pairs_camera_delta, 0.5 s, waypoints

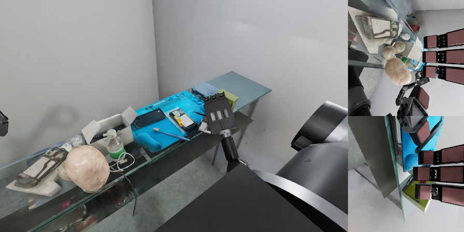R 171 -12 837, -72 -22 66, 57 -73 37, 15, tips -20 94 158, -33 112 142, -40 125 112, -37 145 88. L -457 49 416, 98 -12 -15, -8 44 -89, 40, tips -21 -99 156, -32 -139 155, -37 -159 131, -36 -177 103. Base. Head -36 41. Camera 595, 0 -75 -66

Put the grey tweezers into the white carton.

R: position x=-139 y=-112 z=-45 rotation rx=+2.9 ry=-8.0 rz=-7.5 grip=-1 thumb thumb_x=+0 thumb_y=+0 thumb_z=+0 index index_x=+0 index_y=+0 index_z=+0 ring ring_x=+0 ring_y=+0 ring_z=+0 | L: rotation rx=-0.1 ry=+0.0 rz=+0.0 grip=-1 thumb thumb_x=+1 thumb_y=+0 thumb_z=+0 index index_x=+0 index_y=+0 index_z=+0 middle middle_x=+0 middle_y=-1 middle_z=+1 ring ring_x=+0 ring_y=+0 ring_z=+0 | base forward=+0 left=+0 turn_left=+0.0 | head pan=+0.1 tilt=-0.1
